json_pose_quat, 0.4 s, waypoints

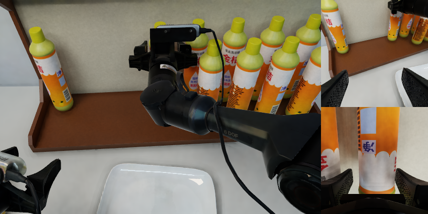R 556 29 195, 99 0 -14, 0 100 -1, 71. L 261 245 175, 89 -29 -36, -32 -95 0, 76. Camera 22 32 550, 69 0 -72, -1 -100 -1
{"right": {"position": [0.556, 0.029, 0.195], "rotation": [0.655, -0.002, 0.755, -0.005], "gripper": 0.071}, "left": {"position": [0.261, 0.245, 0.175], "rotation": [0.089, 0.814, -0.133, 0.559], "gripper": 0.076}}

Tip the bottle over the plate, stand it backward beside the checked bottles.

{"right": {"position": [0.541, 0.029, 0.185], "rotation": [0.646, -0.005, 0.763, -0.007], "gripper": 0.072}, "left": {"position": [0.261, 0.245, 0.176], "rotation": [0.090, 0.813, -0.133, 0.559], "gripper": 0.078}}
